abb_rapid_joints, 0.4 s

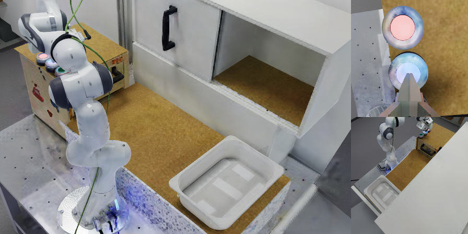R joints 44 -11 25 -106 7 104 30, 513 -156 283, 15 -1 -99, -10 -100 0, 0. Camera -920 620 1294, 49 -58 -65, -73 -68 5
MoveAbsJ [44.1,-10.5,25.0,-106.0,7.5,103.7,29.6], vmax, fine, tool0;
g_MoveTo 0.0;

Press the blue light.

MoveAbsJ [44.3,-11.2,24.8,-108.3,8.4,106.3,28.6], vmax, fine, tool0;
